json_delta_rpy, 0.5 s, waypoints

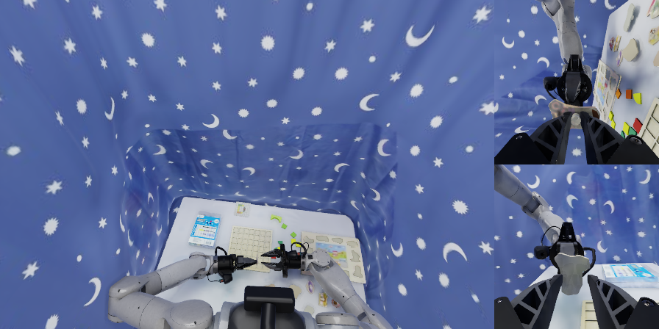R 295 -21 151, -4 100 5, 100 5 -8, 31. L 288 28 152, 12 -99 -5, -9 4 -99, 10. Camera -58 62 1242, 64 2 -77, 5 -100 2

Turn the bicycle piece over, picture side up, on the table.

{"right": {"position": {"x": -30.7, "y": -15.6, "z": -34.8}, "rotation": {"roll": -27.9, "pitch": -5.7, "yaw": 5.9}, "grip": 0.52}, "left": {"position": {"x": -41.5, "y": 60.5, "z": -35.7}, "rotation": {"roll": 31.8, "pitch": 2.6, "yaw": -0.7}, "grip": 0.03}}
